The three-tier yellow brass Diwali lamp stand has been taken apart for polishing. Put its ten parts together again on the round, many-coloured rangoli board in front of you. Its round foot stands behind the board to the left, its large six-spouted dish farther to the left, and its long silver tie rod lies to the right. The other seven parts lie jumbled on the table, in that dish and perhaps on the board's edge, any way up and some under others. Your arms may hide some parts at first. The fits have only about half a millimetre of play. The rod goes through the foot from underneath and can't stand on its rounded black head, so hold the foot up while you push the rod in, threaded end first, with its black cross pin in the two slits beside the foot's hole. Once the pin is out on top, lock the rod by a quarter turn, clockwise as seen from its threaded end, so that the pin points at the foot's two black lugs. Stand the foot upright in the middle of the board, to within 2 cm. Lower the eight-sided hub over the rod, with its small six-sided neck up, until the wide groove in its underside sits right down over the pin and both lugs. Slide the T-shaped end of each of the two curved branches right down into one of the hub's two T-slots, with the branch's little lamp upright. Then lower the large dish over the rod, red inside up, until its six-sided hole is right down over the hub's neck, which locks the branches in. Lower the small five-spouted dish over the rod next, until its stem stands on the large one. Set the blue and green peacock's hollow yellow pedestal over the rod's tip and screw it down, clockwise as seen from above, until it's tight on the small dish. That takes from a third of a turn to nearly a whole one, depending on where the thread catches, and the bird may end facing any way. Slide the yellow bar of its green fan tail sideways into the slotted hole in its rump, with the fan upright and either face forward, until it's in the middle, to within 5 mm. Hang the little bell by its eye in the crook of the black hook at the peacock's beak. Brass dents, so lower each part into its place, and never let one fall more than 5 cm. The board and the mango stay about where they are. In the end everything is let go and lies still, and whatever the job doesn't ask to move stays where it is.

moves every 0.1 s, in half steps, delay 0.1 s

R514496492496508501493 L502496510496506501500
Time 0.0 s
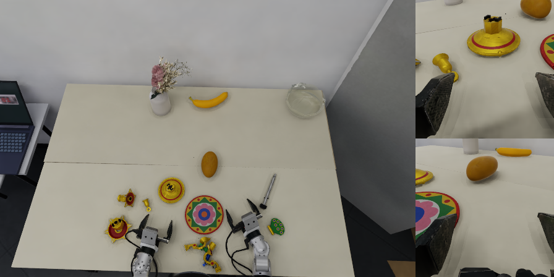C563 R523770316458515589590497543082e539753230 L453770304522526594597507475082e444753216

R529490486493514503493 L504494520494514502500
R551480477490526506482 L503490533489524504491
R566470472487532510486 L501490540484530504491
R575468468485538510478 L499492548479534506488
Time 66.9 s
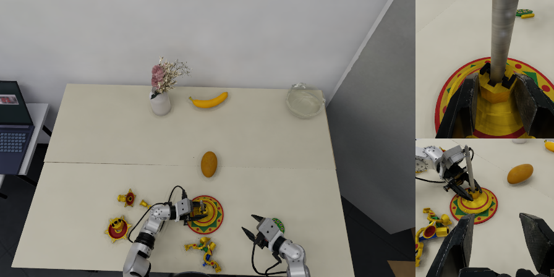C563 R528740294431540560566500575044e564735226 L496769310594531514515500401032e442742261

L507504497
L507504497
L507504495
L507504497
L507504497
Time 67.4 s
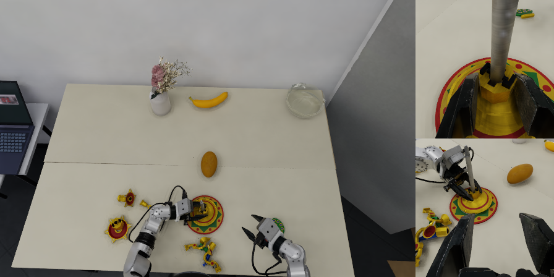C563 R528740295431540560566501575044e564735226 L496769310594532514515501401032e442742261

L505504496
L503504497
L501504497
hold
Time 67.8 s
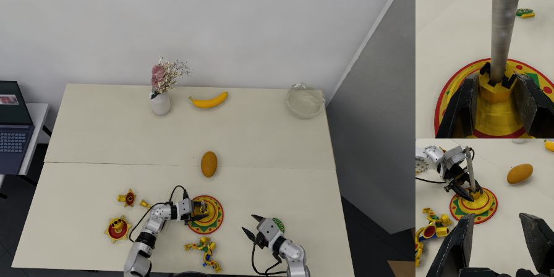C563 R528740295431540560566500575044e564735226 L497769310594532514514501401032e443742261

hold
L499502498498500501515
L501502497498500501515
L488498496498500501512
L469492497
L448484495
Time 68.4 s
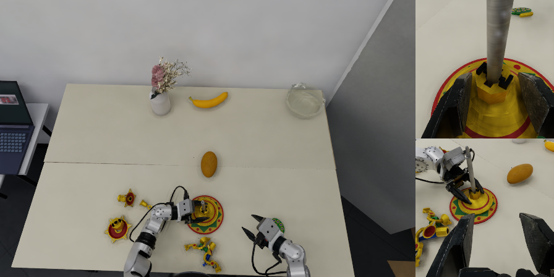C563 R528740295431540560566500575044e564735226 L497770310594533513513500401045e442742261

L437476493
L426474493496494506500
L422476492491490514500
L442482495490492513500
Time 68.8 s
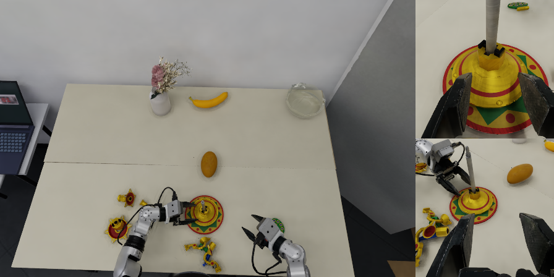C563 R528740295431540560566500575044e564735226 L485768308592537514515499401045e435741257

L444482494489490515500
L431486495485488521500
L431488495487488520500
L432488492484488519505
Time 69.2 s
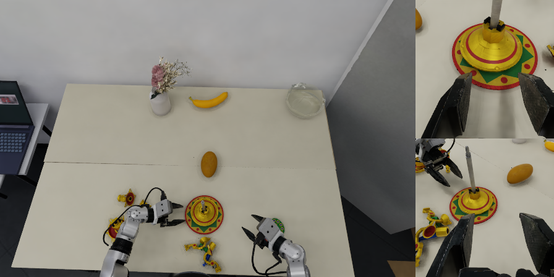C563 R528740295431541560566500575044e564735226 L475767306586548515520494402045e427737255

L424488492483486522505
L431488493487486520500
L431488493487486520500
L424486493484484524500
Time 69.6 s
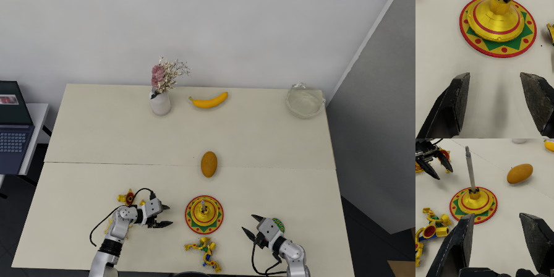C563 R528740295431541560566500575044e564735226 L462766304577562515528488405050e421731253

L428486496485486523500
L429486496487486522500
L420488493484486526500
L425490495488486524500
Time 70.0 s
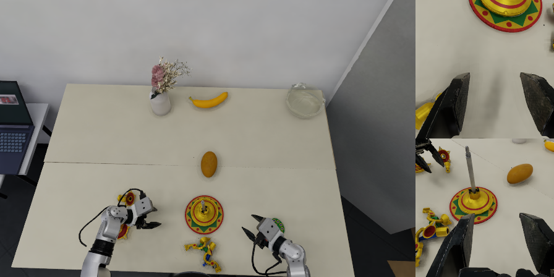C563 R528740295431541560566500575044e564735226 L451765303567574513536483408050e418726252

L423488496486484525506
L415490493485484527506
L421488495487484527500
L419490491487484527500
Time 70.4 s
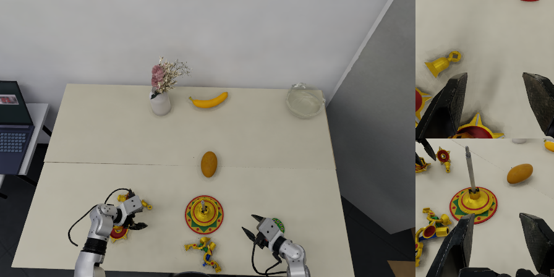C563 R528740295431541560566500575044e564735226 L439763301554584509545481413055e416720252

L415488491485484527500
L420488493486484525500
L428490492487486522500
L434492492489488522500e498470505
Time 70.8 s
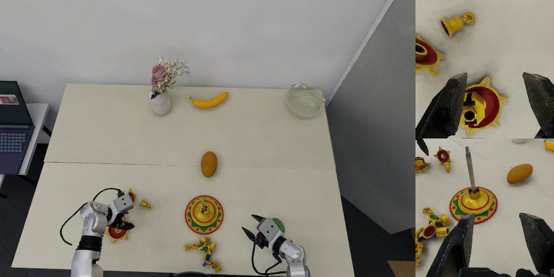C563 R528740295431541560566500575044e564735226 L428763300541591504553480418055e416716253

L439490494492488518500e500470504
L450492492493490514500
L460498490494490511500
L464494495497492510500
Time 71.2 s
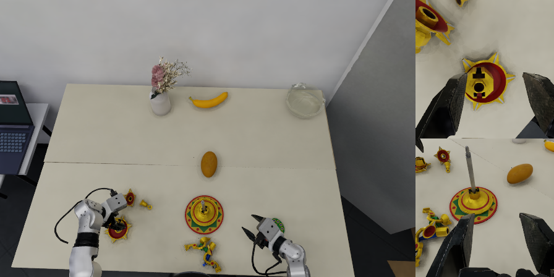C563 R528740295431541560566500575044e564735226 L420762299532595500558481421055e416713255

L467492498499492509500
L468490500499492509500
L470490499499492509500
L471492498498494507500e501482504
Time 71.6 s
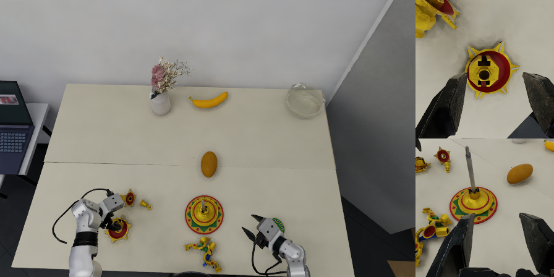C563 R528740295431541560566500575044e564735226 L416762298527596498561482423055e417712255

L476492499498494505500e501480504
L482494498499494503500
L483498494499494503500
L487494499503494501500
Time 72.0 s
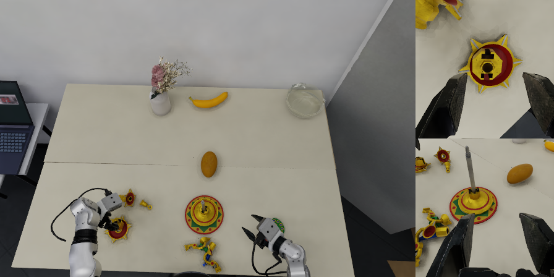C563 R528740295431541560566500575044e564735226 L414762298525597496561481423055e417710257

L487492501504494500500
L487492501504494500500
L487492501503496501500
L492494501
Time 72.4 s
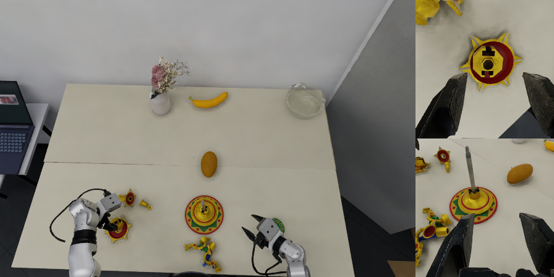C563 R528740295431541560566500575044e564735226 L414761297524597496562482424055e417710256

L494496500
hold
hold
hold
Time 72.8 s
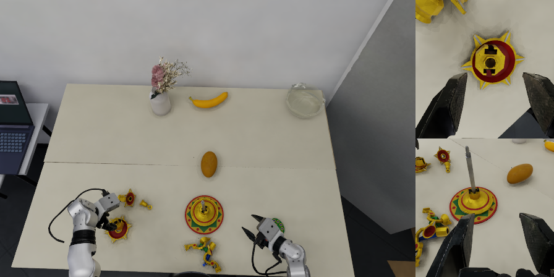C563 R528740295431541560566500575044e564735226 L413761298524597498563482424055e417710256

hold
L501518502506502500500
L503536501512506497500
L509546501513508495500
L513544506512510493500
L511534506509506494500
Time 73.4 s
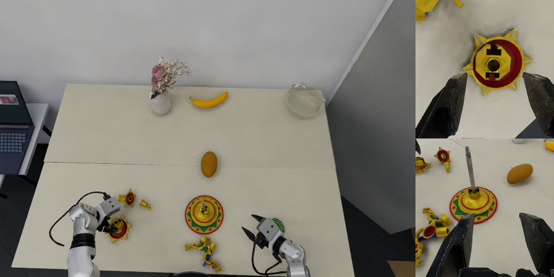C563 R528740295431541560566500575044e564735226 L413767297525597501561486422055e416712254

L511526506507504495500
L508522503
L509522501
L509516501
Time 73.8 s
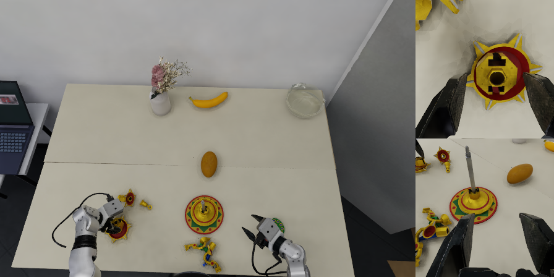C563 R528740295431541560566500575044e564735226 L414771298527596504558488420055e416714254

L504508500
L504504499
L504504499
L504504499499500498460
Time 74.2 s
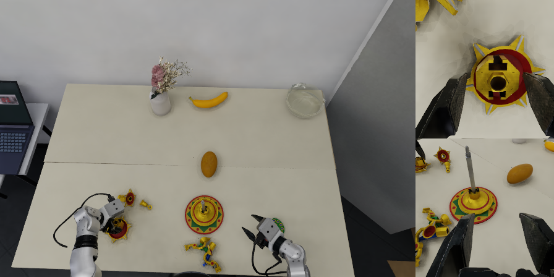C563 R528740295431541560566500575044e564735226 L414772298527596505558488420055e416715254

L504504499499500498460
L504504499499500498460
L504504499499500498462
L502502499500500500462
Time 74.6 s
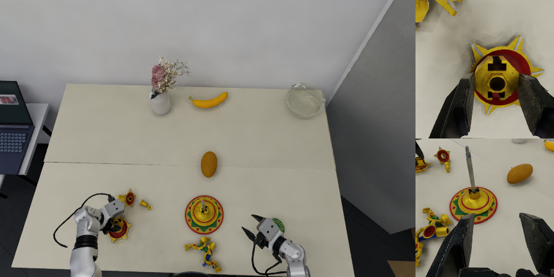C563 R528740295431541560566500575044e564735226 L414772298527596505558488420038e416715254

L502502499500502500462
L502494499
L499486498
L499476498
L496466500
L496456501
